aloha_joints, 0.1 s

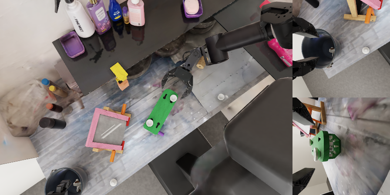R joints -67 -44 117 -79 145 28 -42, 284 -63 90, -34 75 -57, -91 -42 0, 103. L joints 99 56 78 -123 -33 -24 -56, 183 538 221, 10 17 -98, -83 56 1, 54. Camera 188 155 950, 18 -12 -98, -56 -83 0
[1.734, 0.984, 1.355, -2.155, -0.583, -0.420, -0.984, 0.52, -1.162, -0.773, 2.038, -1.379, 2.537, 0.483, -0.728, 1.00]

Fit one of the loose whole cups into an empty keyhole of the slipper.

[1.753, 0.955, 1.464, -2.134, -0.470, -0.557, -1.048, 0.53, -1.230, -0.833, 2.044, -1.499, 2.527, 0.423, -0.739, 1.00]
